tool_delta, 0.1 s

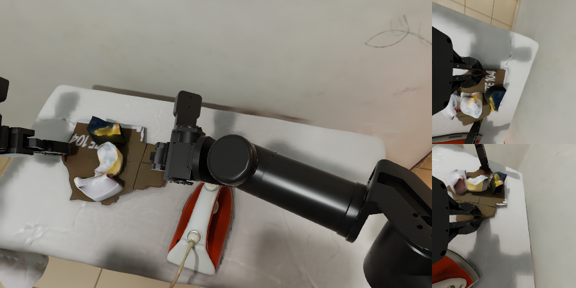R -130 677 362, -33 85 40, 93 36 0, 10. L -377 676 395, 38 85 36, 93 -36 -12, 10. Camera 711, 0 85 52, 100 0 0

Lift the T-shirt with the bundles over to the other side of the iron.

R497502502500499500490 L498500502500499501490
